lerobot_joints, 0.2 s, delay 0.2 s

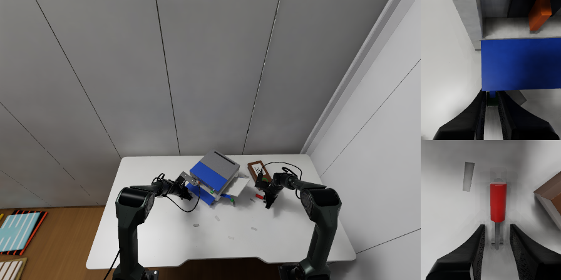R joints 3 120 -64 3 37 -64, 360 -272 15, 4 8 -100, 91 -42 0, 30. L joints -12 121 -59 -70 14 94, 414 162 24, 39 -33 -86, -64 -77 0, 13. Camera -84 59 985, 67 -3 -74, -3 -100 2
{"right_j1.pos": 2.8, "right_j2.pos": 119.8, "right_j3.pos": -63.8, "right_j4.pos": 3.3, "right_j5.pos": 36.7, "right_j6.pos": -64.0, "right_grip.pos": 30, "left_j1.pos": -11.8, "left_j2.pos": 121.1, "left_j3.pos": -59.5, "left_j4.pos": -70.0, "left_j5.pos": 14.1, "left_j6.pos": 93.8, "left_grip.pos": 13}

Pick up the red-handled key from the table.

{"right_j1.pos": 2.8, "right_j2.pos": 120.2, "right_j3.pos": -63.7, "right_j4.pos": 3.3, "right_j5.pos": 36.3, "right_j6.pos": -64.0, "right_grip.pos": 26, "left_j1.pos": -11.8, "left_j2.pos": 121.1, "left_j3.pos": -59.5, "left_j4.pos": -70.0, "left_j5.pos": 14.1, "left_j6.pos": 93.8, "left_grip.pos": 0}
